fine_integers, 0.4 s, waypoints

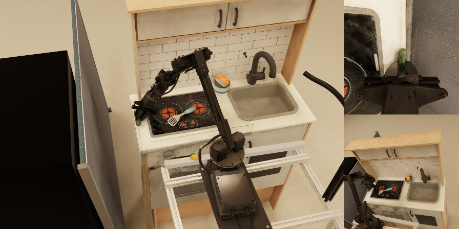R 309 227 24, -3 53 -85, -6 85 53, 14. Camera -592 247 980, 68 -10 -73, -15 -99 0
30942,22739,2440,988,-30015,-8578,1376

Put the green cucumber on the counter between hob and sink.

31145,21251,2426,733,-30065,-8451,1122
